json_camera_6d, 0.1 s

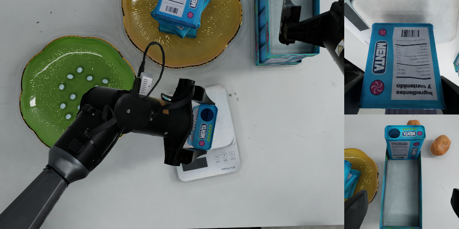R 223 -163 550, 0 -64 77, 100 -6 -5, 99. L 56 22 678, 63 14 76, 18 -98 3, 80. Camera 805, -2 0 -100
{"right": {"position": [0.223, -0.163, 0.550], "rotation": [-0.080, -0.768, -0.636, 0.997, -0.062, -0.051], "gripper": 0.099}, "left": {"position": [0.056, 0.022, 0.678], "rotation": [-0.755, -0.118, 0.645, 0.178, -0.984, 0.028], "gripper": 0.080}}

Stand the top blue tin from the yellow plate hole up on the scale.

{"right": {"position": [0.223, -0.163, 0.550], "rotation": [-0.080, -0.768, -0.636, 0.997, -0.062, -0.050], "gripper": 0.100}, "left": {"position": [0.058, 0.019, 0.685], "rotation": [-0.754, -0.121, 0.645, 0.170, -0.985, 0.015], "gripper": 0.070}}
